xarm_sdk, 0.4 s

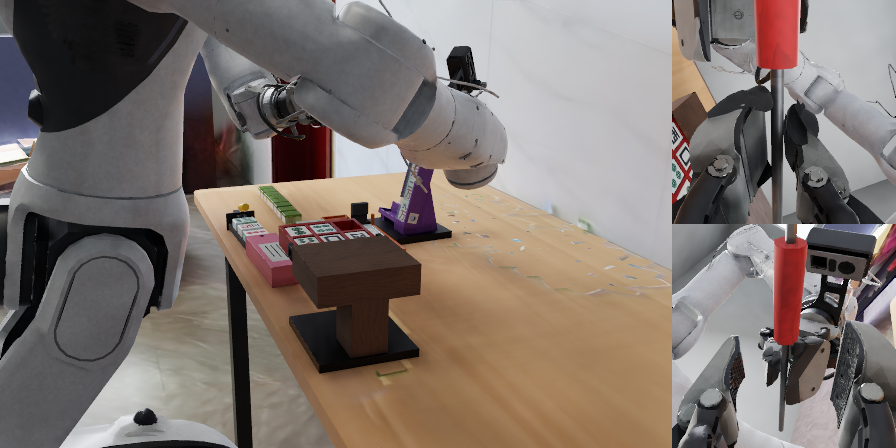R 380 -5 305, -8 97 22, 40 23 -89, 54. L 321 27 294, 32 -92 21, -36 9 93, 7. Camera -75 -1043 442, 33 89 -31, 94 -34 0
right.set_servo_cartesian([380.3, -4.9, 304.7, -76.2, -24.3, -0.9])
right.set_gripper_position(379)
left.set_servo_cartesian([320.5, 26.5, 294.0, 77.0, -17.4, 23.4])
left.set_gripper_position(46)

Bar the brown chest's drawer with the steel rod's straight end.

right.set_servo_cartesian([388.7, -7.4, 313.5, -72.1, -21.0, -3.8])
right.set_gripper_position(381)
left.set_servo_cartesian([317.2, 18.5, 296.8, 75.4, -17.0, 24.4])
left.set_gripper_position(0)
